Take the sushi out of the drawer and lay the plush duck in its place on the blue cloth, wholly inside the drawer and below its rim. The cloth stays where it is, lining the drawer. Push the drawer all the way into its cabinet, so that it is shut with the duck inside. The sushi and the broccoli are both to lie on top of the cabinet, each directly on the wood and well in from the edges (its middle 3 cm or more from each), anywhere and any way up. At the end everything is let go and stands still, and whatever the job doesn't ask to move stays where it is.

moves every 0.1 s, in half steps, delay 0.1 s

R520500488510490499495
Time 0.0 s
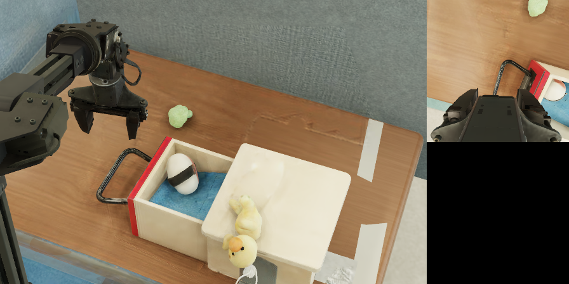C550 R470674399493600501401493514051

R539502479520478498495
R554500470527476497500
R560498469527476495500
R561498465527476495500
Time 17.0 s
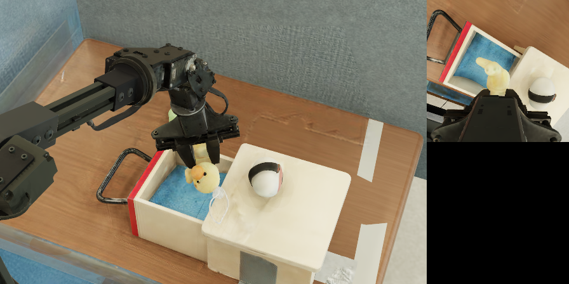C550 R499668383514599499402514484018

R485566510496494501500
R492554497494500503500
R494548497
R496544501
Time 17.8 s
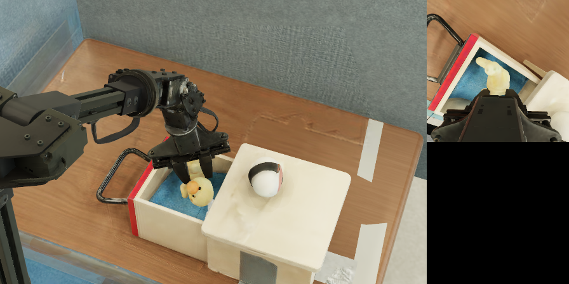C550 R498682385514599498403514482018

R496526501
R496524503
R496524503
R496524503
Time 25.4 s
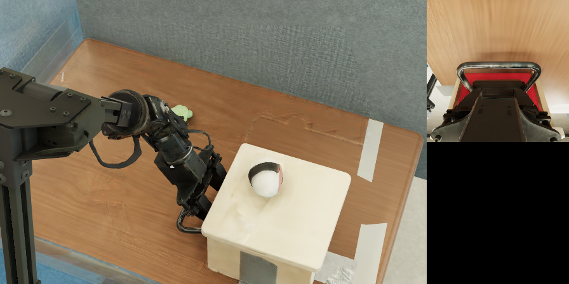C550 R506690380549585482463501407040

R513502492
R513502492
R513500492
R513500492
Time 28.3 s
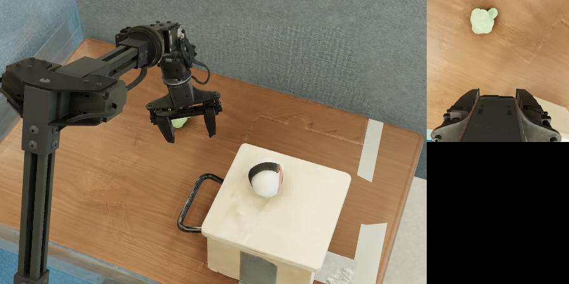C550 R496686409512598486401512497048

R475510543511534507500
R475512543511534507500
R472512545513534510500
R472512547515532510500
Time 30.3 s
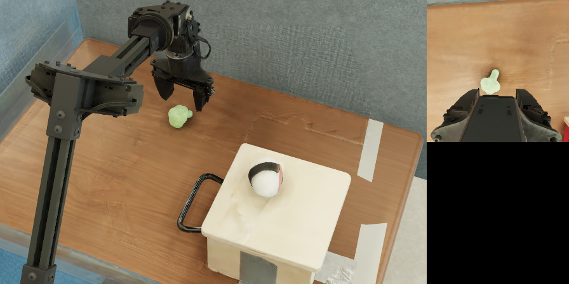C550 R492690428501600501410500544048

R488502503
hold
hold
hold
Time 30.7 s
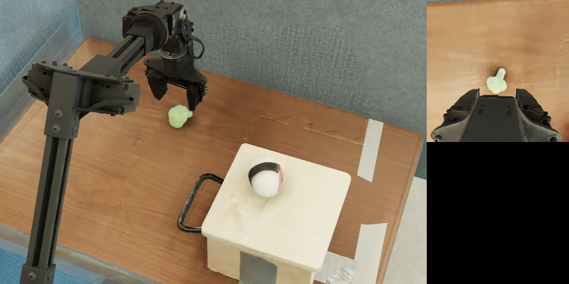C550 R490691428500600501411500546048

R502512496498516502500
R505528491498532502500
R507538493498526500500
R506540497500516500500
R506540497500506500500
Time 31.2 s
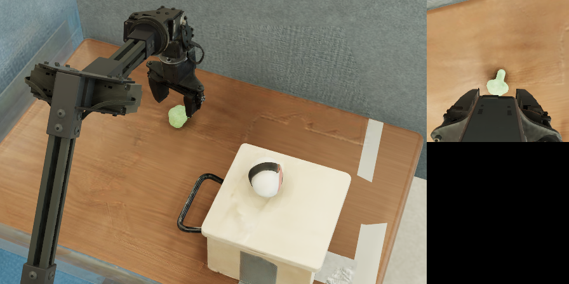C550 R490696428499600501419499559048

R504538497
R504528499
R504516497
R504508500500500498494
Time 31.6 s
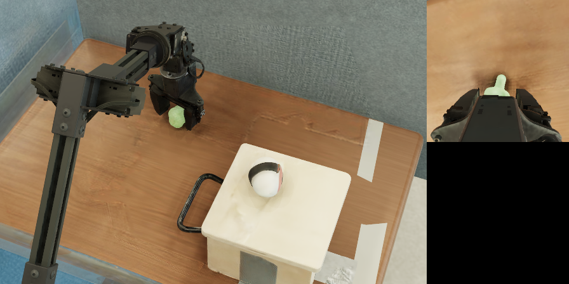C550 R490700428499600500419499559048

R504504499500500498494
R504502500502500498488
R506500501502502500488
R506500499500500500488
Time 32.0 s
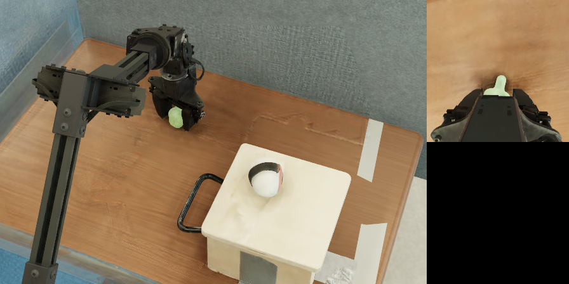C550 R490701428499600500419499559034

R506500499500500498488
R502500500500500498488
R502500500500500500488
R502500500500500500488
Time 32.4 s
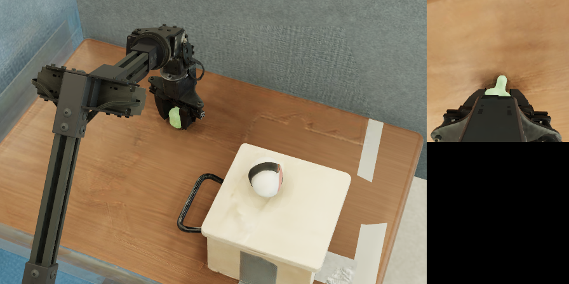C550 R490701428499600500419499559030

R502500500500500500494
R500500500500500500494
R501470504502500498494
R503438508504500499504
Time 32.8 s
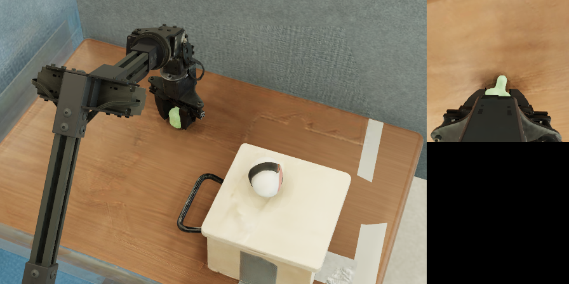C550 R490701428499600500419499559030

R501434506
R501434504
R500456504
R500478502
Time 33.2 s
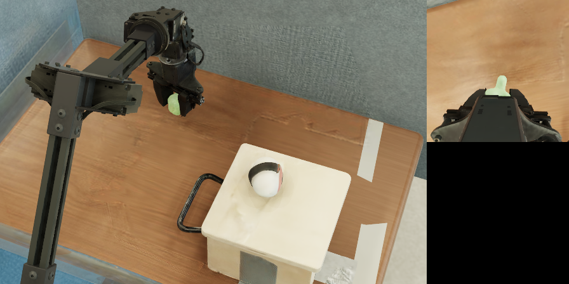C550 R490692428499600500419499559030

R500490502
R500492500
R500490500
R500492500
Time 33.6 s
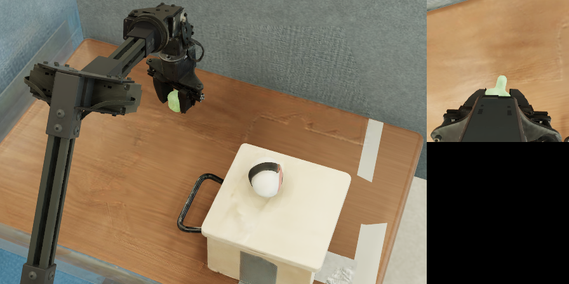C550 R490692428499600500419499559030

R502494500
hold
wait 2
R510492481500492500500
R521484460500486500500
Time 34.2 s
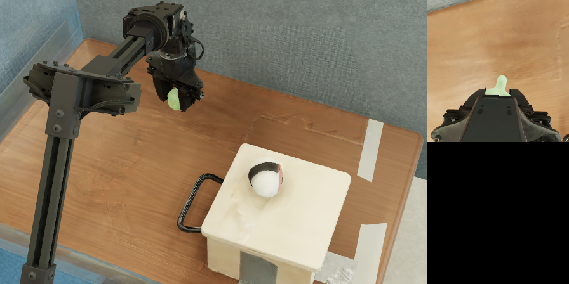C550 R490690428499600500418499558030

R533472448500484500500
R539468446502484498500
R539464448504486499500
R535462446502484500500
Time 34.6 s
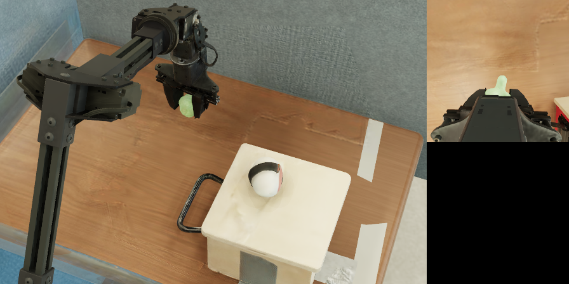C550 R496684417500600499412500547028

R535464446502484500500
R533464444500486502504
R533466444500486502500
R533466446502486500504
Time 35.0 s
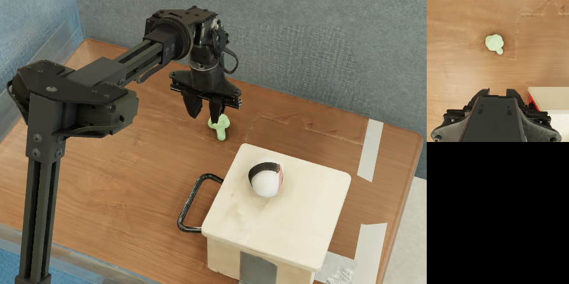C550 R503677407500600500406500535019

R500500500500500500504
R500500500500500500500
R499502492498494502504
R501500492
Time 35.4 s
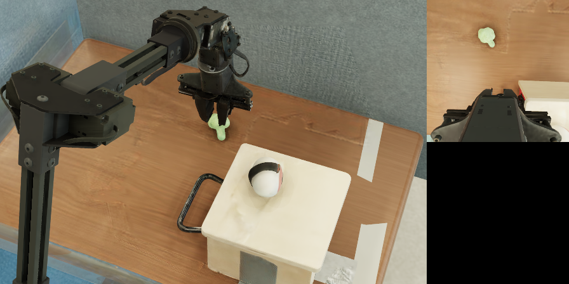C550 R504675405501600501405500532011

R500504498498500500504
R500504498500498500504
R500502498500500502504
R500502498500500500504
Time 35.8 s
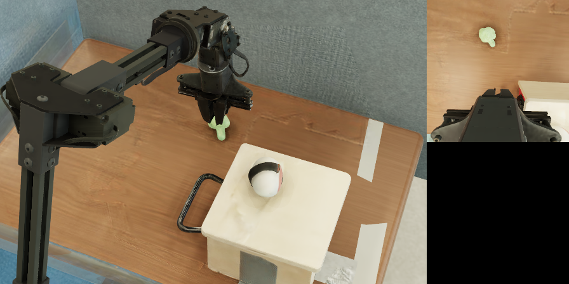C550 R504675405500600501405500532004

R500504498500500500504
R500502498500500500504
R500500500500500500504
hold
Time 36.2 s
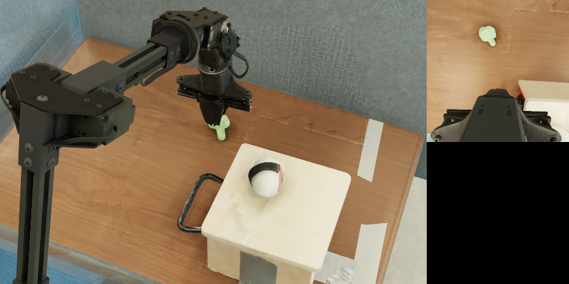C550 R504675404500600500405500532000

R499514522502490500540
R501528542502478498540
R496540548500474500537
R498546548498474502518
R492544547498474504506
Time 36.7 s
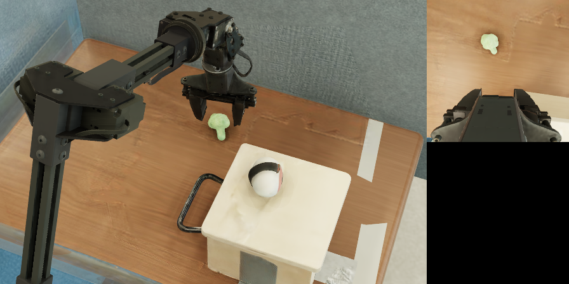C550 R506680410501600500402501518047

R494542546498474504500
R493544543496474501500
R493546543496474501500
R491546541498474502500
